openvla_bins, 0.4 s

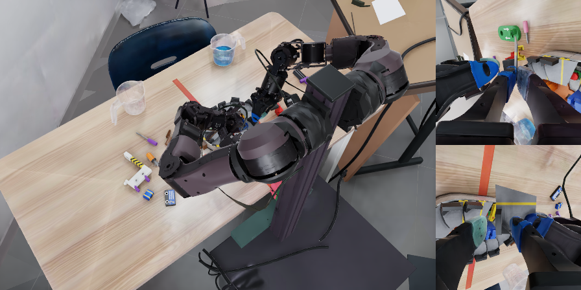R 116 -78 1177, -32 80 51, -51 31 -80, 24. L 80 -55 1164, 75 10 65, -58 57 58, 1. Camera 1105, 0 -53 -85

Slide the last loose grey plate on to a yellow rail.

126 134 132 128 128 128 63 128 128 128 128 128 128 0
